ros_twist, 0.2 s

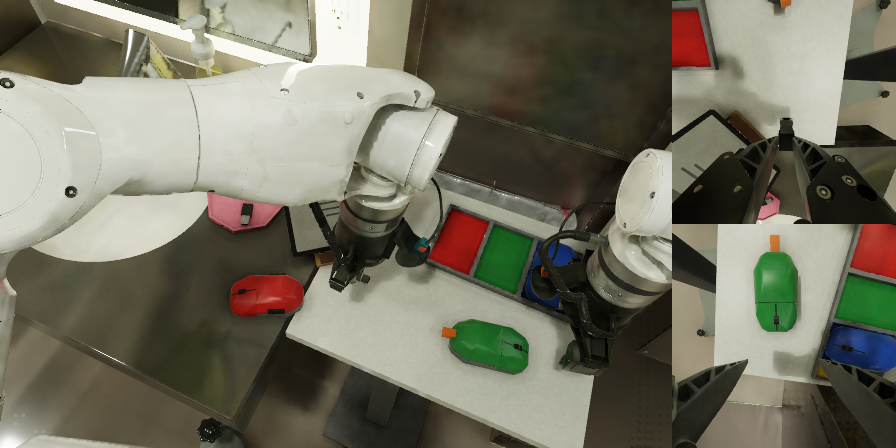R 377 -317 86, 0 1 -100, 100 -10 0, 75. L 430 -26 81, 3 12 -99, -95 31 0, 17. Camera 85 -56 705, 56 8 -83, 15 -99 0

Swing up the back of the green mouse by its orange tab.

right_twist: {linear: {x: -0.003, y: -0.132, z: 0.036}, angular: {x: 0.00, y: 0.01, z: 0.02}}
right_gripper: {position: 0.075}
left_twist: {linear: {x: -0.039, y: -0.116, z: -0.053}, angular: {x: 0.13, y: -0.05, z: 0.07}}
left_gripper: {position: 0.000}
